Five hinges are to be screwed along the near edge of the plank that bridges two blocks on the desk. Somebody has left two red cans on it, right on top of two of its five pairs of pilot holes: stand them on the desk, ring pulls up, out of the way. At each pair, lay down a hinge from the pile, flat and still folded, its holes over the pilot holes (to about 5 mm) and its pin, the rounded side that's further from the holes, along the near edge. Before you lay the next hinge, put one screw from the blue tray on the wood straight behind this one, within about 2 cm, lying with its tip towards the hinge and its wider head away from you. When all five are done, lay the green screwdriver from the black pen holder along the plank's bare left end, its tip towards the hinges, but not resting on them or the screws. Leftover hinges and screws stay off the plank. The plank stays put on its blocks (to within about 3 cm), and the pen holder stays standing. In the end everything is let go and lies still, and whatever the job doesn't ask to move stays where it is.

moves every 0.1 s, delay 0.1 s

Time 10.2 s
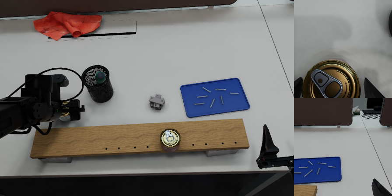C558 R566634313491507599600503509088 L419669345499588548600501502066

R473504500489498498481 L500473500
R468504500486499497489 L495464494
R470505500485501497500 L491465486500501500500
R475504500488502498500 L489473483
R476503500489502498500 L488475481499502500500
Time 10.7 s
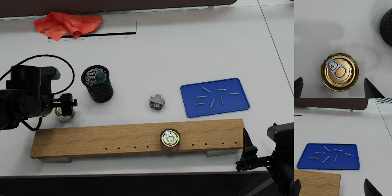C558 R550637312485528595599499516070 L417655342499587549600500502066

R474503500488501499500 L486476478499503500500
R471503500487500499500 L484473476499503501500
R482502500491501499500 L490482483
R480503499490501499500 L490484483
R472504499488501498500 L488482481499502499500
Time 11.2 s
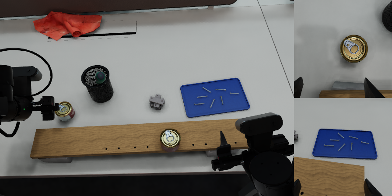C558 R538639312486545588598498517070 L411645333500588548600501499066

R469504499487499498500 L487479481
R470505499486500498500 L495488489
R467505499485499498500 L500496495
R468506498486499498500
R469507497485498498500
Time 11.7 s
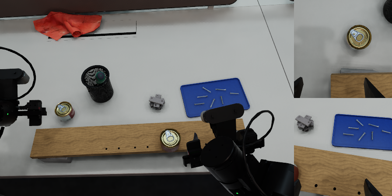C558 R521641311486564576598497520070 L407640328501588548600500498066

R470506497486499498500
R472506496487498498500
R482504496491499498500
R486503497492499498500
R487502498493499498500
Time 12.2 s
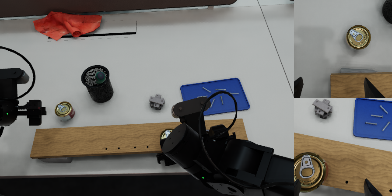C558 R509643311487576563597498523070 L408640328501588548600500498066

R488503498493499499500
R491502497494500499500
R493502497495500499500
R493501498496499499500
R493501498496499499500
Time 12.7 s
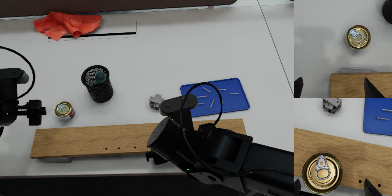C558 R504644310487581557597499524070 L408640328501588548600500498066

R493501498496499499500
R495501498496500498500
R498501498
R500500498
R501500498
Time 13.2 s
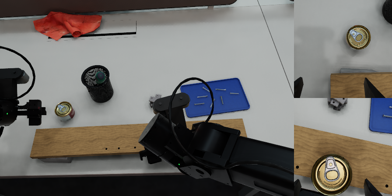C558 R502644310488583554597498524070 L408640328501588548600500498066

R501499498
R501499498
R501499498
hold
hold
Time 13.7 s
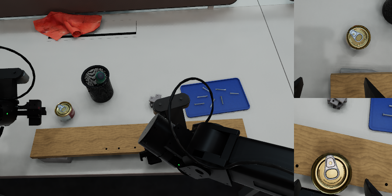C558 R502644310488584553597498524070 L408640328501588548600500498066

hold
R499507503501500501500
R497515506
R496521508501500502500
R496522507
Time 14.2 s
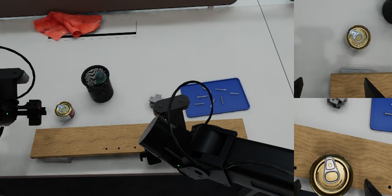C558 R501648311488583554597499523070 L408640328501588548600500498066

R497514505
R498511503
R499511502
R500509501501500500472
R500504502501500500472
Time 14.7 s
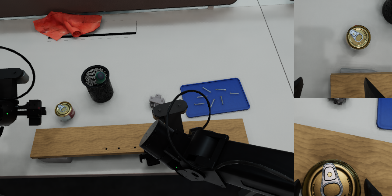C558 R501654312487583554597500523059 L408640328501588548600500498066

R500501502501500500484
R500501502501500500491
R500501502501500500491
R500501502501500500491
R501490501
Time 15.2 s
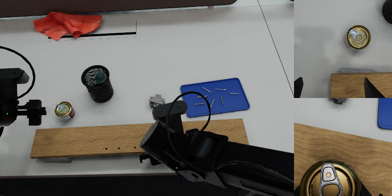C558 R500654312486583554597501523052 L408640328501588548600500498066

R501480501
R501482501
R501490501
R502498500
R501498500
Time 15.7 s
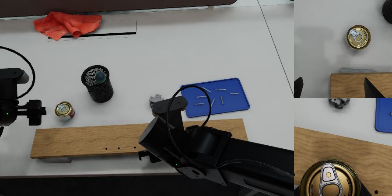C558 R500650312487583554597500523052 L408640328501588548600500498066

R501498500
R501497500
R501497500
R501498501
R500498501
R500498501
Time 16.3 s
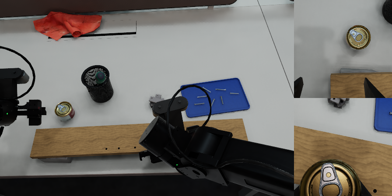C558 R501650312487583554597500524052 L408640328501588548600500498066

hold
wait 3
R499495510
R497490520
R495496531
R495506534
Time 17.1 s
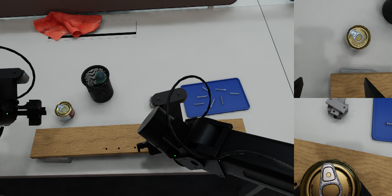C558 R500646319488582556598500522052 L408640328501588548600500498066

R494510526
R493508528
R491507532
R491509537
R492509538
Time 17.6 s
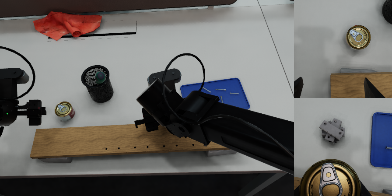C558 R498650335489583555598499522052 L408640328501588548600500498066

R491509537
R491509537
R493507523
R493507523
R491507529
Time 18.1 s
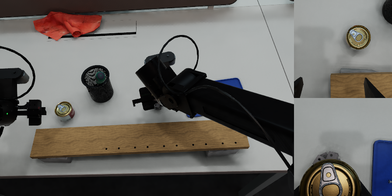C558 R495653350488583555597499522052 L408640328501588548600500498066

R492510537
R496509523
R495509522
R491510527
R493512533
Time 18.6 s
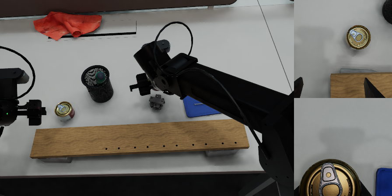C558 R492656365487582555597500523052 L408640328501588548600500498066

R497511519
R497514512
R494516509
R494518510
R496515509
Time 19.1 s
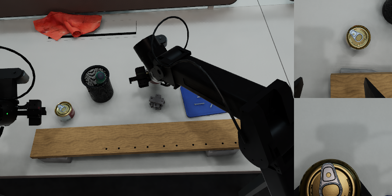C558 R492663372489584554597499522052 L408640328501588548600500498066

R495509508
R495508505
R496508503
R496509501
R497511501
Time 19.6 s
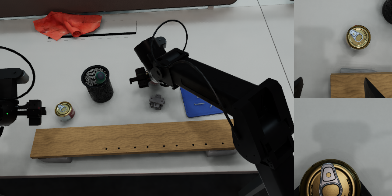C558 R491666374488583555597499522052 L408640328501588548600500498066

R497512500
R497511500
R497508500
R497505500
R497504500
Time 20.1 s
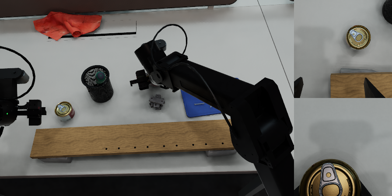C558 R491669375488583555597499522052 L408640328501588548600500498066

R497504500
R497504500500499501515
R498503499500499501515
R499502499500499500511
R500502498
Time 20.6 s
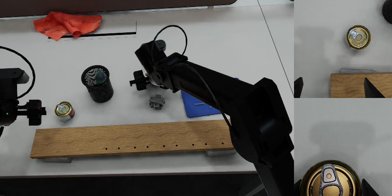C558 R491669375487583555597500523065 L408640328501588548600500498066

hold
hold
hold
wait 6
R499487500
R500474500
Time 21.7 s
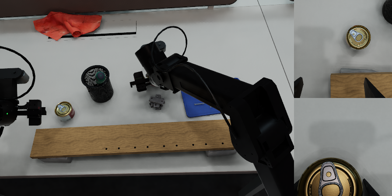C558 R491670374487583554597500524066 L408640328501588548600500498066

R500467494499506501500
R501468489498512501500
R502481478496517500500
R504491472496520499500
R505497469496522499492
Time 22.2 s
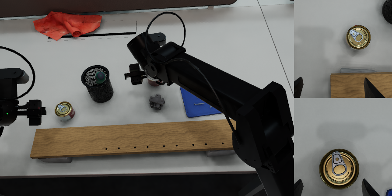C558 R490658368495584553600501509066 L408640328501588548600500498066

R505500470497523500492
R506503472497521500495
R507504476498519500500
R507503481498516499500
R507501489499511499500
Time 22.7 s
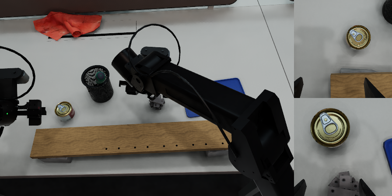C558 R490659356508587549598501481059 L408640328501588548600500498066

R506500491500509499500
R506502492500508498500
R505502490499508498500
R505502491499507498500
R505502492500507498500
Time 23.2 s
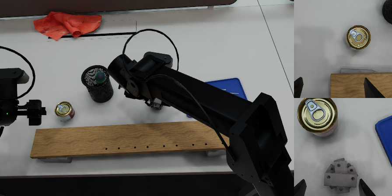C558 R490659352512588547596502471059 L408640328501588548600500498066

R505503493500507497500
R505503492500507497500
R505503495500505497500
R506503498500503497500
R506503500500502497500
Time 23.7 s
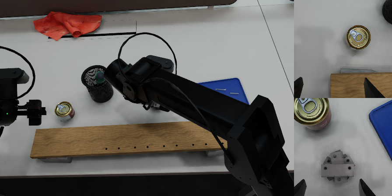C558 R490659349515588546594502465059 L408640328501588548600500498066

R506503501
R505503501
R505502501
R504501500
R503500501
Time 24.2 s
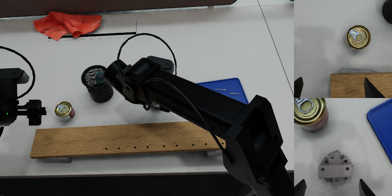C558 R491659349518587545593500464059 L408640328501588548600500498066

hold
hold
hold
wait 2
R500509503500498500500
R500518505500496500500
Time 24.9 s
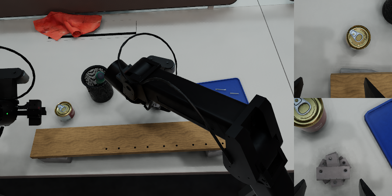C558 R492660350518587546593499464059 L408640328501588548600500498066

R500515505500497501500
R498512503
R496513501
R497510500499498501495
R497506499499498501495
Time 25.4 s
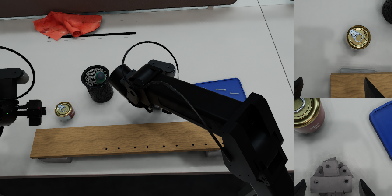C558 R492667351518587546594499466057 L408640328501588548600500498066

R497502499499499501493
R497502499499499501493
R498501499499499501493
R498501498499499501493
R498501499499499501493
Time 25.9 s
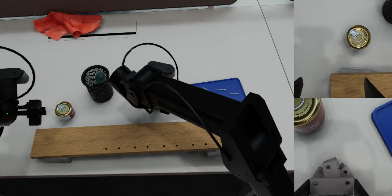C558 R492667351517587546594499466046 L408640328501588548600500498066

R498501499500499501494
R499500499500499501495
R499500499499500501495
R499488499499500500506
R500476499
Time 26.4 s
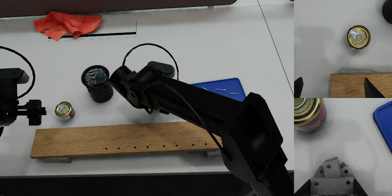C558 R492666351516588545594500467046 L408640328501588548600500498066

R502480500
R502490499
R502495500
R501495501
R501496502
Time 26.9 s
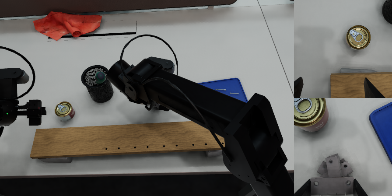C558 R492662351516588545594499467046 L408640328501588548600500498066

R501496502
R501496501
R501497501
R501497501
R501498501
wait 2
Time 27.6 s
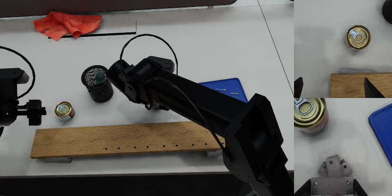C558 R492661351517587546594499467046 L408640328501588548600500498066

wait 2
R505489496500498500500
R509479492500496500500
R518479484500494500500
R524487478499493500500
R519495482499495500500
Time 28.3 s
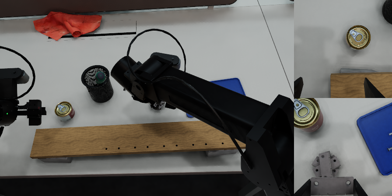C558 R499653345515587547596498472046 L408640328501588548600500498066

R517497482500494502500
R521500478499493502500
R525500475499493501500
R524500477500493501500
R524501475499493501500
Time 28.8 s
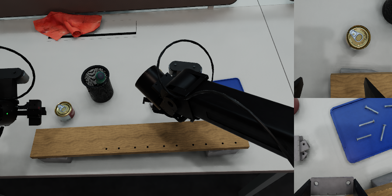C558 R511651335511587549598499480046 L408640328501588548600500498066

R524501475499493502500
R514502485499495502500
R514503485499494501500
R519503480499493501500
R526501474498493501500
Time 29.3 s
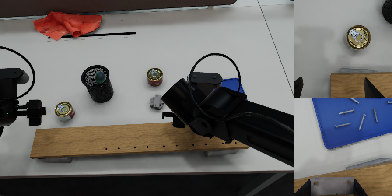C558 R522650325507587550599499488046 L408640328501588548600500498066

R514502484499495501500
R514504483499494501500
R517505480498494501500
R519503480498494501500
R515504483498494500500
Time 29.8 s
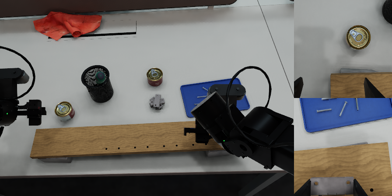C558 R532648316502586551600501495046 L408640328501588548600500498066

R511507485498495500500
R508508488498496500500
R506509491498496500500
R504508493498497501500
R503507494498497501500
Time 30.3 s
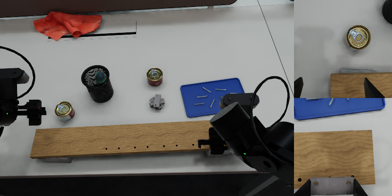C558 R538650311501586550600499500046 L408640328501588548600500498066

R502506494498497501500
R502506494498497501500
R502507494498497501500
R501506496
R498505498
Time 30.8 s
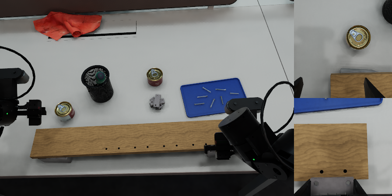C558 R540651309499586550600500502046 L408640328501588548600500498066

R497505499
R497505499
R497504499
R496504499
R497504500
R499502500
